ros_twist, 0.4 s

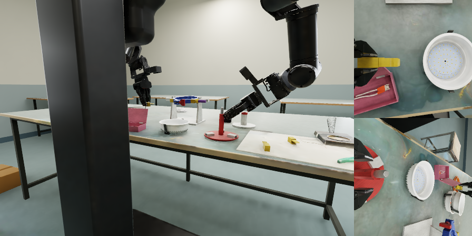R 263 -292 91, -11 81 -58, 99 14 0, 43. L 262 134 124, -1 -21 -98, -100 8 0, 16. Camera -479 -451 212, 87 47 -18, 47 -88 0

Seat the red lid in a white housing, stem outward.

right_twist: {linear: {x: -0.004, y: 0.024, z: -0.018}, angular: {x: 0.00, y: 0.00, z: 0.00}}
right_gripper: {position: 0.044}
left_twist: {linear: {x: 0.000, y: 0.000, z: 0.000}, angular: {x: 0.00, y: 0.00, z: 0.00}}
left_gripper: {position: 0.000}
